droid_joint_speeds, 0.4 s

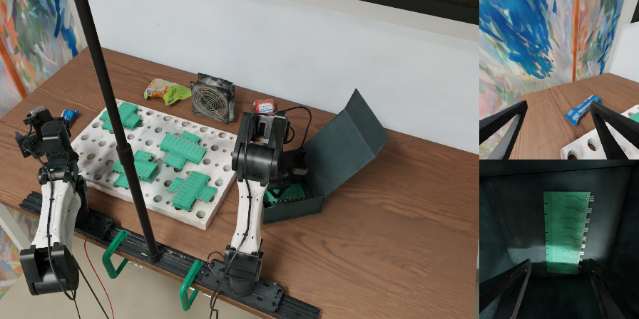R joints 10 109 69 -49 5 65, 330 -210 44, 3 -9 -100, -83 -56 3, 82. L joints 32 1 3 -7 -37 1, 121 445 207, 36 93 -6, 93 -36 -6, 91. Camera -445 -429 1050, 61 26 -75, 40 -92 1

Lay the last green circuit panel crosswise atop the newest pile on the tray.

[0.00, 0.06, -0.08, 0.14, 0.01, 0.01, 0.11, 0.00, 0.00, 0.00, 0.00, 0.00, 0.00, 0.00]
